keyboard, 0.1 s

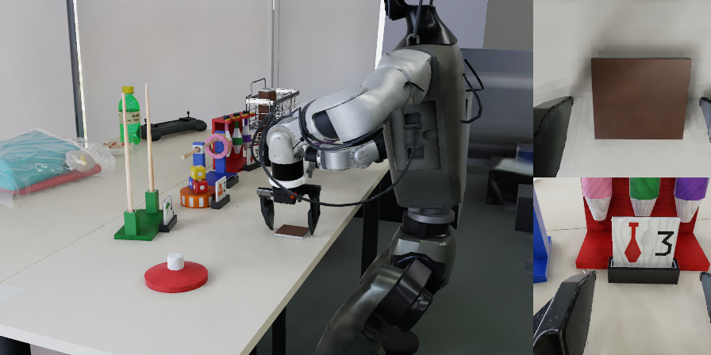R 13 360 1450, -84 11 53, 53 -2 85, 57. L 43 387 1045, 7 98 20, 93 0 -36, 70. Camera 400, 0 27 96, 100 0 0

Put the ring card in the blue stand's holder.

-
